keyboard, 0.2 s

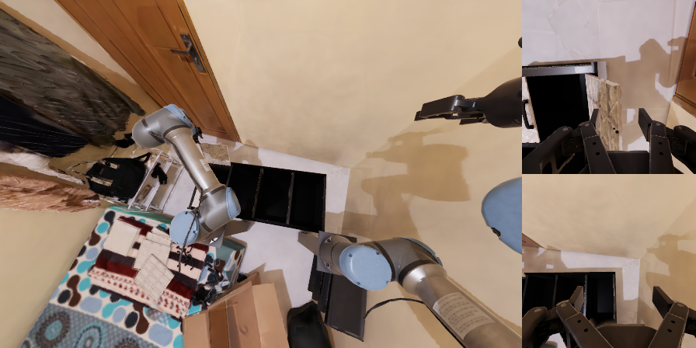R 391 322 238, 8 87 48, 98 1 -18, 88. L -627 1047 689, -2 100 -6, 21 7 97, 53. Camera 1598, -9 94 33, 100 10 0

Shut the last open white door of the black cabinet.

L> d1 f1 w4 x1
